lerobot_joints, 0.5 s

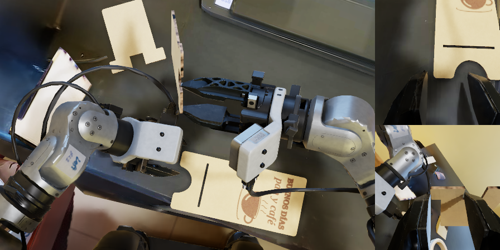R joints -52 -45 44 13 18 -41 40, 283 17 225, 5 99 -15, 62 9 78, 32. L joints -28 34 -28 1 6 19 -68, 234 29 27, -5 -72 -69, -100 4 3, 39. Camera 154 0 881, 15 3 -99, 17 -99 0
{"right_j1.pos": -51.6, "right_j2.pos": -45.3, "right_j3.pos": 43.8, "right_j4.pos": 13.1, "right_j5.pos": 17.8, "right_j6.pos": -41.3, "right_j7.pos": 39.9, "right_grip.pos": 40, "left_j1.pos": -27.5, "left_j2.pos": 34.1, "left_j3.pos": -28.0, "left_j4.pos": 0.8, "left_j5.pos": 6.5, "left_j6.pos": 19.4, "left_j7.pos": -68.4, "left_grip.pos": 49}

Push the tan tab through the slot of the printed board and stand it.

{"right_j1.pos": -51.6, "right_j2.pos": -45.3, "right_j3.pos": 43.8, "right_j4.pos": 13.0, "right_j5.pos": 17.9, "right_j6.pos": -41.2, "right_j7.pos": 39.9, "right_grip.pos": 0, "left_j1.pos": -28.4, "left_j2.pos": 31.6, "left_j3.pos": -29.6, "left_j4.pos": 6.9, "left_j5.pos": 7.8, "left_j6.pos": 14.9, "left_j7.pos": -66.2, "left_grip.pos": 48}
